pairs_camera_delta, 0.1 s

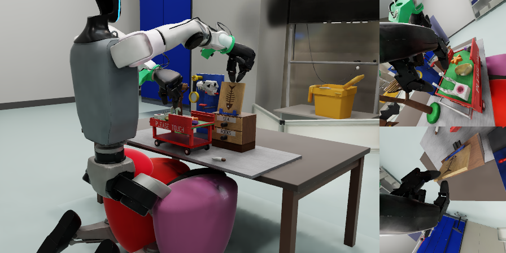R 162 -160 1244, 5 100 4, 68 -7 73, 17, tips 5 74 130, 3 100 124, -42 41 60. L -73 -83 1322, 23 86 46, -58 -26 77, 53, tips 0 -53 132, -3 -116 128, -42 -40 59. Camera 352, 0 -98 -20

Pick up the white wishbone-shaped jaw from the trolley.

R: position x=+1 y=-2 z=-1 rotation rx=+0.0 ry=+0.0 rz=-0.4 grip=+7 thumb thumb_x=+0 thumb_y=+0 thumb_z=+0 index index_x=+0 index_y=-1 index_z=+0 | L: position x=+0 y=+0 z=+0 rotation rx=-0.1 ry=-0.1 rz=+0.0 grip=+6 thumb thumb_x=+0 thumb_y=-1 thumb_z=+0 index index_x=+0 index_y=+1 index_z=+0
